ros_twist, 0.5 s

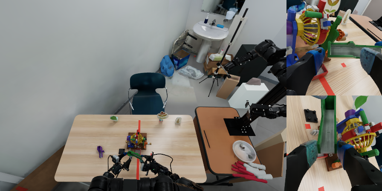R 216 -43 181, 57 73 -38, 75 -27 60, 23. L 236 48 185, 76 -65 -8, -58 -72 38, 49. Camera -68 -62 1273, 62 0 -78, -1 -100 -1

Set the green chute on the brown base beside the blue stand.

right_twist: {linear: {x: 0.000, y: 0.000, z: 0.000}, angular: {x: 0.00, y: 0.00, z: 0.00}}
right_gripper: {position: 0.000}
left_twist: {linear: {x: 0.015, y: -0.014, z: -0.002}, angular: {x: -0.01, y: -0.01, z: 0.01}}
left_gripper: {position: 0.007}
